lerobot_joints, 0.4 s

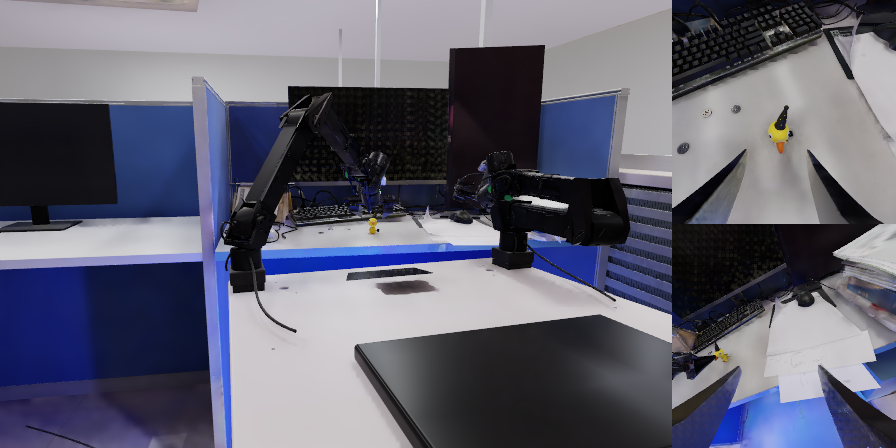R joints -6 1 3 -19 5 23, 230 -341 123, 93 -16 -32, -27 -89 -35, 86. L joints -50 129 91 -6 -22 -16, 422 -102 69, 69 -29 -66, -40 -92 -1, 65. Camera -847 330 293, 95 -24 -19, -24 -97 0
{"right_j1.pos": -5.6, "right_j2.pos": 1.4, "right_j3.pos": 2.8, "right_j4.pos": -18.9, "right_j5.pos": 5.3, "right_j6.pos": 22.6, "right_grip.pos": 100, "left_j1.pos": -50.3, "left_j2.pos": 129.2, "left_j3.pos": 91.4, "left_j4.pos": -5.9, "left_j5.pos": -21.6, "left_j6.pos": -15.6, "left_grip.pos": 76}

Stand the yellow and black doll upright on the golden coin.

{"right_j1.pos": -5.6, "right_j2.pos": 1.4, "right_j3.pos": 2.8, "right_j4.pos": -18.9, "right_j5.pos": 5.3, "right_j6.pos": 22.6, "right_grip.pos": 100, "left_j1.pos": -54.2, "left_j2.pos": 115.0, "left_j3.pos": 81.7, "left_j4.pos": -11.6, "left_j5.pos": -24.9, "left_j6.pos": -18.7, "left_grip.pos": 75}
